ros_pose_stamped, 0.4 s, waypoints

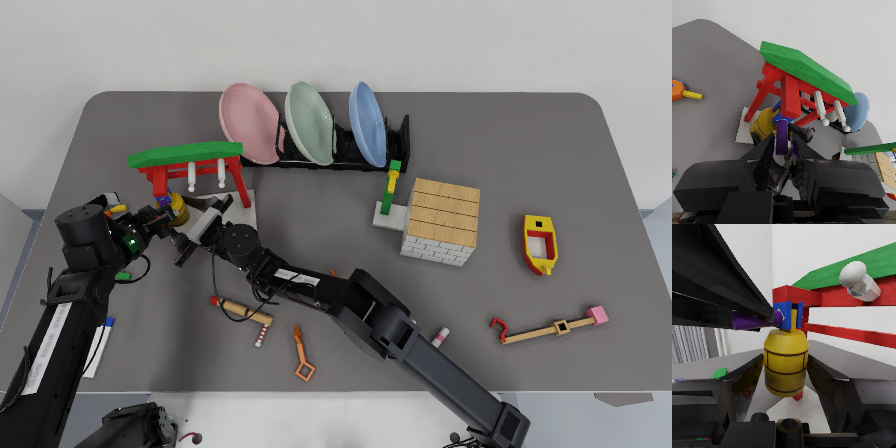R 407 308 123, 50 86 9, 86 -51 1, 55. L 371 303 179, 81 -19 -55, 14 -85 51, 19. Camera -3 -9 880, 45 -1 -89, 0 -100 1
right_pose: {position: {x: 0.4068, y: 0.3076, z: 0.1228}, orientation: {x: -0.582, y: -0.339, z: -0.644, w: 0.364}}
right_gripper: {position: 0.0550}
left_pose: {position: {x: 0.3712, y: 0.3033, z: 0.1794}, orientation: {x: 0.862, y: 0.183, z: 0.427, w: 0.204}}
left_gripper: {position: 0.0190}

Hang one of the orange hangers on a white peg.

right_pose: {position: {x: 0.4067, y: 0.3078, z: 0.1223}, orientation: {x: -0.583, y: -0.338, z: -0.643, w: 0.365}}
right_gripper: {position: 0.0735}
left_pose: {position: {x: 0.3719, y: 0.3044, z: 0.1794}, orientation: {x: 0.862, y: 0.182, z: 0.428, w: 0.203}}
left_gripper: {position: 0.0358}
